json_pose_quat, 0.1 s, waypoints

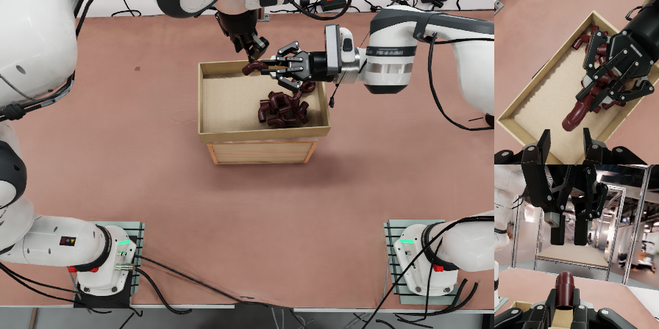R 425 -2 400, 1 100 0, 99 -1 14, 23. L 419 47 468, 10 -9 -99, -71 -70 -1, 41. Camera -55 34 1047, 32 2 -95, -1 -100 -2
{"right": {"position": [0.425, -0.002, 0.400], "rotation": [0.461, -0.465, -0.533, -0.536], "gripper": 0.023}, "left": {"position": [0.419, 0.047, 0.468], "rotation": [0.020, 0.920, -0.387, 0.064], "gripper": 0.041}}

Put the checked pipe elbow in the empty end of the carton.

{"right": {"position": [0.425, -0.003, 0.402], "rotation": [0.456, -0.463, -0.535, -0.540], "gripper": 0.001}, "left": {"position": [0.418, 0.048, 0.468], "rotation": [0.023, 0.920, -0.387, 0.064]}}
